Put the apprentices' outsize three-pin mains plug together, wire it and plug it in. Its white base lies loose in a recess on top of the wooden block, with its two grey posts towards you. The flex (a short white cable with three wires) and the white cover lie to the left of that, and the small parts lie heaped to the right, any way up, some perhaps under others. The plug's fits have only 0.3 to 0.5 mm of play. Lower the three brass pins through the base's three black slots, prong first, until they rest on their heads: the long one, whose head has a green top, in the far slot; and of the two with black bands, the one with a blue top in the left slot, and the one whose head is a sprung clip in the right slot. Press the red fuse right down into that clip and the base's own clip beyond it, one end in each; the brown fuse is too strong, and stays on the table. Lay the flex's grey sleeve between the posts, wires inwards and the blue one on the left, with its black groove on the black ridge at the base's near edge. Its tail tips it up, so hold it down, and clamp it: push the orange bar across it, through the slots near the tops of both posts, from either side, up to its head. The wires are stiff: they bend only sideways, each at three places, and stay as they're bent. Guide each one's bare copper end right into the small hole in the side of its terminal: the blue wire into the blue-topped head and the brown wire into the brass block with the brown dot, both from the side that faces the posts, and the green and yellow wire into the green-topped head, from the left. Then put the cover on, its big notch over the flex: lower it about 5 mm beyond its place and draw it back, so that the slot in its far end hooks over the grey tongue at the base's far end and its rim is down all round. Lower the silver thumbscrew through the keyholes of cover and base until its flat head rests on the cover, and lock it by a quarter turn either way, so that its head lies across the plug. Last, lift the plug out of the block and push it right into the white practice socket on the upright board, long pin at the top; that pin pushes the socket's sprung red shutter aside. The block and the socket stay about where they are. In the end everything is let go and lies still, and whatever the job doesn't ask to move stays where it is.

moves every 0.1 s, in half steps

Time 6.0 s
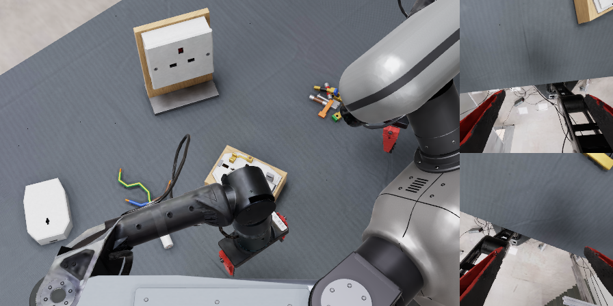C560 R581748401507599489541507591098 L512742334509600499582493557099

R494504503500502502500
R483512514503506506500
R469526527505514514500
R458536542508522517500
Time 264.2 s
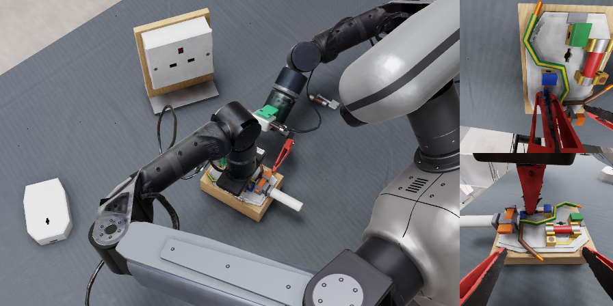C560 R510769395456551426414501552094 L507767380507600501552495585005

R502508500
R502508500
R502508500
R502508502
R502508502
R502508500
R502508502
R502508500
R502508500
R502508500
R502508500
R502508502
R502508500 L498498502500498500495
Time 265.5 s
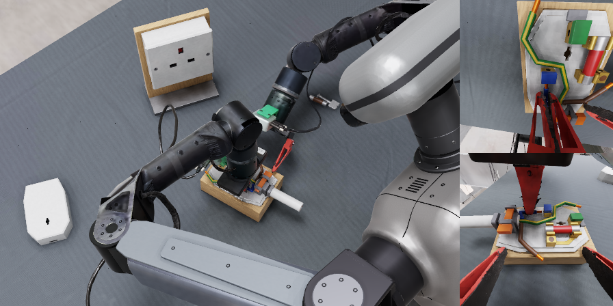C560 R510769395456551426414501552094 L508766380507600501552496585005

R502508500 L496498502
R502508500 L494500503
R502508500 L494500503
R502508500 L494500503
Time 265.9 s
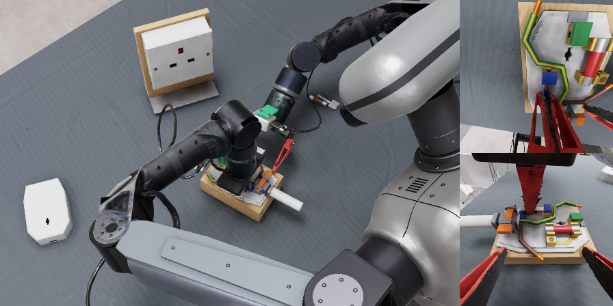C560 R510769395456551426414501552094 L508766380507600500552496585005

R502508500 L492500503
R502508500 L492500503
R502508502 L492500503
R502508502 L492500503
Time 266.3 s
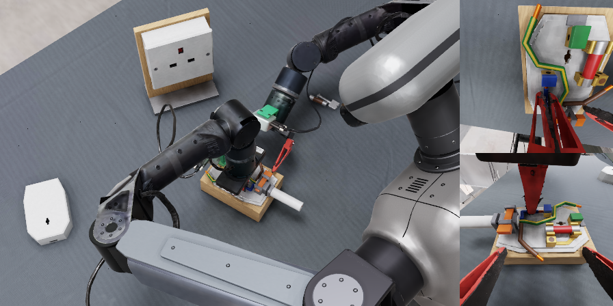C560 R510769395456551426414501552094 L507766380507600500552496585005

R502508500 L492500503
R502508500 L492500503
R502508500 L492500503
R502508500 L492500503
R502508500 L492500503
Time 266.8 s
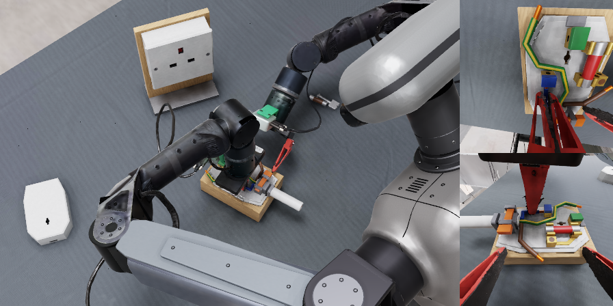C560 R510769395456551426414501552094 L507766380507600500552496585005

R502508500 L494500501
R502508502 L496500500
R502508502 L496500500
R502508500 L496500500
R502508500 L496500500
R502508502
R502508500 L500500500
R502508500
R502508500 L504500500
R502508500 L506500499
R502508500 L506502499
R502508502 L506502499
